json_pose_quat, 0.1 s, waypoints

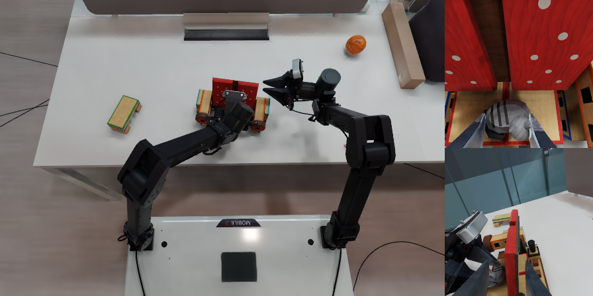R 460 -101 170, 16 99 0, 96 -15 -24, 37. L 407 8 74, 70 -12 -71, -16 -99 0, 44. Camera -42 57 907, 36 -1 -93, -1 -100 1
{"right": {"position": [0.460, -0.101, 0.170], "rotation": [0.522, -0.589, -0.390, -0.478], "gripper": 0.037}, "left": {"position": [0.407, 0.008, 0.074], "rotation": [0.032, 0.921, -0.074, 0.382], "gripper": 0.044}}

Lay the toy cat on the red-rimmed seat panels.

{"right": {"position": [0.461, -0.101, 0.169], "rotation": [0.524, -0.590, -0.391, -0.475]}, "left": {"position": [0.409, 0.009, 0.070], "rotation": [0.029, 0.919, -0.075, 0.385], "gripper": 0.000}}
